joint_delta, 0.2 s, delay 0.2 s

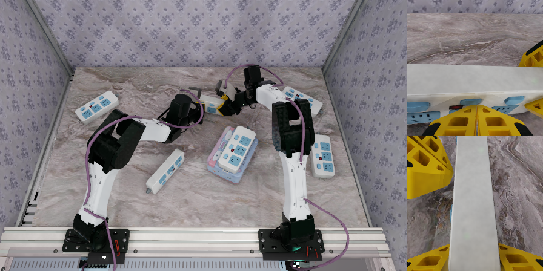R joints 11 136 103 -30 -43 -52, 507 -97 45, 20 73 -65, 96 -28 -1, 29. L joints -33 128 74 30 -2 -16, 498 -19 59, 77 -47 -42, -41 -88 24, 0. Camera -172 -30 932, 52 0 -85, 0 -100 0

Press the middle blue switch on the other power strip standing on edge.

R500498493501499501491 L503504511490502501500
